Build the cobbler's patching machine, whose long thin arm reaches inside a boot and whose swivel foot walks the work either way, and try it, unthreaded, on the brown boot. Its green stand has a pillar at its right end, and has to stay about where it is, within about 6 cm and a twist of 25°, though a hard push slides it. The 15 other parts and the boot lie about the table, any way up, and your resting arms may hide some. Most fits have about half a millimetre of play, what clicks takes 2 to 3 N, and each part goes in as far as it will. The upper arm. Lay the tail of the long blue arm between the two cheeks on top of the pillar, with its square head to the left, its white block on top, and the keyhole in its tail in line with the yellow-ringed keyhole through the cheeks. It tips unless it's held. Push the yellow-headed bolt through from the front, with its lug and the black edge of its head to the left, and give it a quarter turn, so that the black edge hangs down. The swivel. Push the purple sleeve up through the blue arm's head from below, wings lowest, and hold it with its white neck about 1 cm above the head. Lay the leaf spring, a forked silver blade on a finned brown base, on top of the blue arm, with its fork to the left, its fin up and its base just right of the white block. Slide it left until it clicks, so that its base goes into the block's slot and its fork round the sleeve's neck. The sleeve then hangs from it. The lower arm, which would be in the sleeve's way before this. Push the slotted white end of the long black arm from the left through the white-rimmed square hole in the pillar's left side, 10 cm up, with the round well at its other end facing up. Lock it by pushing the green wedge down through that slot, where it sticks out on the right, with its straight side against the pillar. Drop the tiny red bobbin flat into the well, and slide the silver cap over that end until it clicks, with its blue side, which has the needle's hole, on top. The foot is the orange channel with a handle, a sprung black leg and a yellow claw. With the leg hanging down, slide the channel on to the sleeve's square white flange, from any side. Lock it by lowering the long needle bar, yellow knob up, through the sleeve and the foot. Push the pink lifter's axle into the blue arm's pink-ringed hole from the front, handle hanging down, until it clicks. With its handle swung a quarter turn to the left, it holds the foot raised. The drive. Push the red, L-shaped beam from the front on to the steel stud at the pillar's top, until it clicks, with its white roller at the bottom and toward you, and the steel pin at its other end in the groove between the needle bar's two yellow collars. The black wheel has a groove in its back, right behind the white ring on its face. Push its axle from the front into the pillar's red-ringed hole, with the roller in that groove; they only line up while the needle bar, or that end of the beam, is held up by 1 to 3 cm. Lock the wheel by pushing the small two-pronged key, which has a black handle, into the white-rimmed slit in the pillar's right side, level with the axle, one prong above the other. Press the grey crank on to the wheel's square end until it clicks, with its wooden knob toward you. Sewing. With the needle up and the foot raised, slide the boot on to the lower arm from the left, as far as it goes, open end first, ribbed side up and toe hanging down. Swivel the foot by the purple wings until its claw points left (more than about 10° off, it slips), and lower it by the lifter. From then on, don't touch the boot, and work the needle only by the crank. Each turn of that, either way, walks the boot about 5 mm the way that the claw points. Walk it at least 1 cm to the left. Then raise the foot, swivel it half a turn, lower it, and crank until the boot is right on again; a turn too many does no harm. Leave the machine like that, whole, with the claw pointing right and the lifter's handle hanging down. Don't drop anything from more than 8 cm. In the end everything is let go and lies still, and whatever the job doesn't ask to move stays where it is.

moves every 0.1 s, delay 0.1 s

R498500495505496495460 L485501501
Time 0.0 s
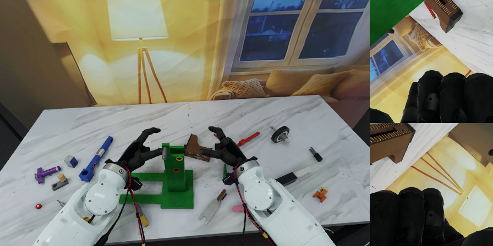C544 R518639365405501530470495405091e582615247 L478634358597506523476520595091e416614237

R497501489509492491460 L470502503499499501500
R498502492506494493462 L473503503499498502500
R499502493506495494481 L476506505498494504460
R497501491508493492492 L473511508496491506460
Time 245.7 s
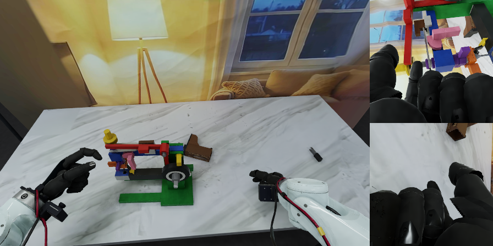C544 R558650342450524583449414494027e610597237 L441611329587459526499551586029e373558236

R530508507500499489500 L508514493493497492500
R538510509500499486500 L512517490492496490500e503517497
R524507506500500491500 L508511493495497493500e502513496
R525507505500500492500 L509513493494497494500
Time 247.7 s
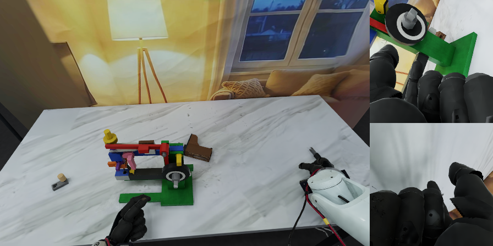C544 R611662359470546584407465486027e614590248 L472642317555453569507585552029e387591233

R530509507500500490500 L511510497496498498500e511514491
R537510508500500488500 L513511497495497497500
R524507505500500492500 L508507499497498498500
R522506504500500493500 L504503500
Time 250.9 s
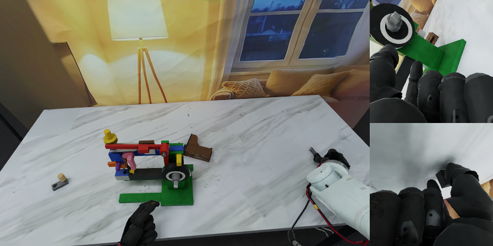C544 R637673376487554583401498486019e596597271 L477646316551455574509588547029e391597231

R498499504500500501495
R499499502500500500490
R500500500500500500493
R500500500500500500493
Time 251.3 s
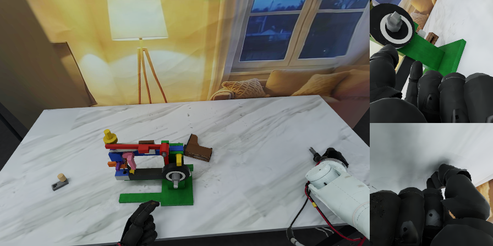C544 R636673377487554583401497486011e596597271 L477646316551455574509588547029e391597231

R500500500500500500493
hold
R499484500
R499468500
R483463497502493500493
R464469493502487500493
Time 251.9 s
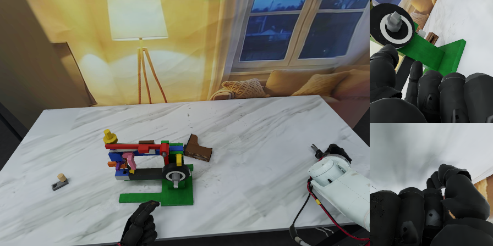C544 R635665377486554583401498485011e602595267 L477646316551455574509588547029e391597231

R458483490500486500493
R462489491500487500493
R464493491500488500493
R475495493500491500493
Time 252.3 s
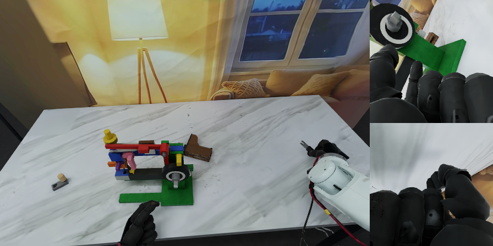C544 R618657374469553579406498465011e611590258 L477646316551455574509588547029e391597231

R475495493500491500493
R471493493500489500493
R464493492500488501493
R476496493500492500493
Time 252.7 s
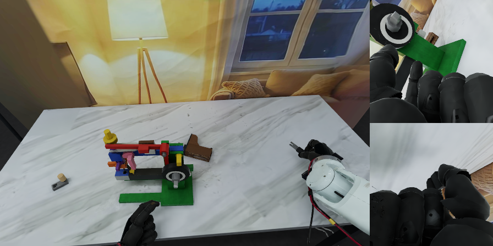C544 R607654371458552574412497452010e614587255 L477646316551455574509588547029e391597231

R475496493500491500493
R470494493500489500493
R465492492500488500493
R476495494500492500493e502499494
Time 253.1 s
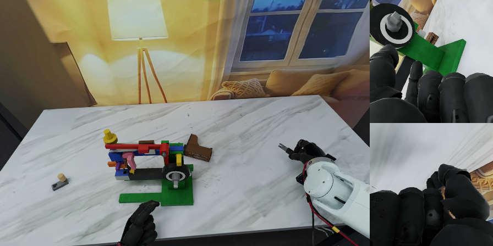C544 R595652368448552568420498440010e616584253 L477646316551455574509588547029e391597231

R475495494500492500493e502499494
R470493493500490501493
R464491492501488501493
R476495494500492500493
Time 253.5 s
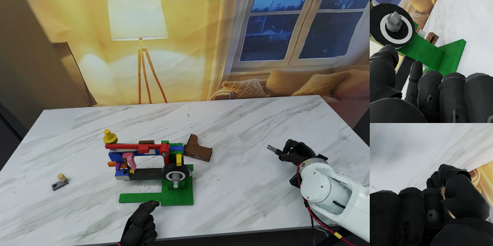C544 R584649365439551560429498430010e617583252 L477646316551455574509588547029e391597231

R475495494500491500493
R470492494501489500493
R465491493501488500493
R476494495500492500493
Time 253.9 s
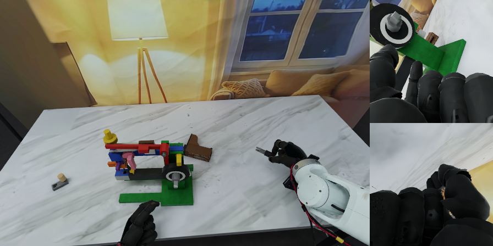C544 R574647362432551553438498422010e618582252 L477646316551455574509588547029e391597231

R476493495500492500493
R470491495501490500493
R464490494501488501493
R475493496500491500493
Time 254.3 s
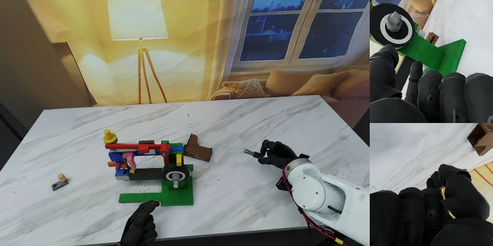C544 R563645360425551543449498414010e618581252 L477646316551455574509588547029e391597231

R474493495500491500493
R468492494501490501493
R463491493501488501493
R474493496500492500493
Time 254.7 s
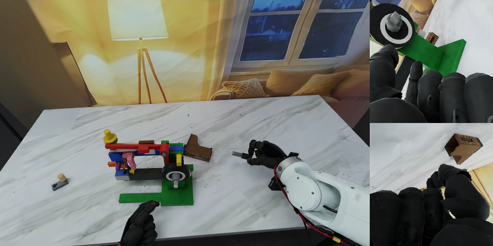C544 R549642356419551530464498407010e618582254 L477646316551455574509588547029e391597231

R474492496501492501493
R468492495501489501493
R463491493500488501493
R475492496501492500493
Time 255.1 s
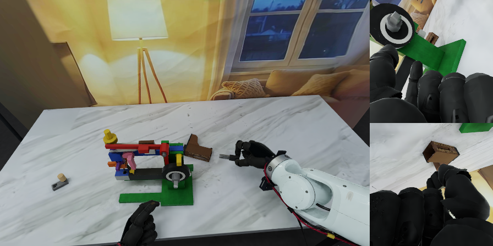C544 R538639354416550519477498403010e616583256 L477646316551455574509588547029e391597231

R476492496501492500493
R475494496500492500493
R474493496501492501493e494508505
R479494497501493501493
